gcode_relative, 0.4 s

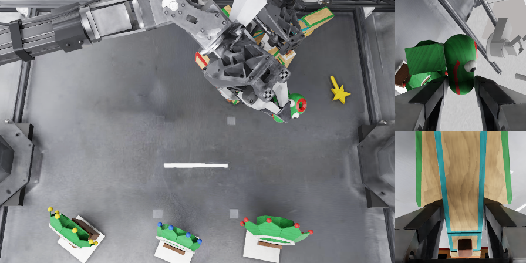R 229 -118 141, -20 27 -94, -81 -58 1, 31. L 18 -118 329, -45 -69 -57, -48 -35 80, 24. Camera -156 -1 806, 29 0 -96, 0 -100 0

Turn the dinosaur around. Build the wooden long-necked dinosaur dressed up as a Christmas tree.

T1 G91 G1 X0.0 Y0.0 Z0.0 A0.0 B0.0 C0.0 S0.0
T2 G91 G1 X14.4 Y15.2 Z42.9 A-4.3 B8.3 C-0.4 S0.0
